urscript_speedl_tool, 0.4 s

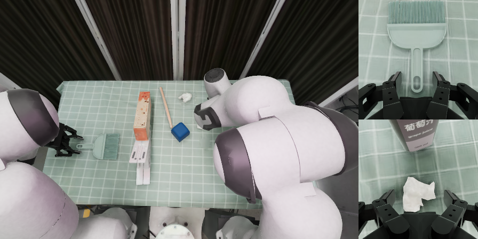R 224 889 381, 31 95 -6, -17 0 -98, 81. L -453 890 235, 47 88 0, 0 0 -100, 52. Camera 915, 0 93 38, 100 -1 0

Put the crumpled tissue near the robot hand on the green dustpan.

speedl(in_tool([0.003, 0.002, -0.001, 0.00, 0.00, 0.00]), a=5) # right
rq_move(25) # right
speedl(in_tool([-0.001, 0.000, 0.002, 0.00, 0.00, 0.00]), a=5) # left
rq_move(90) # left
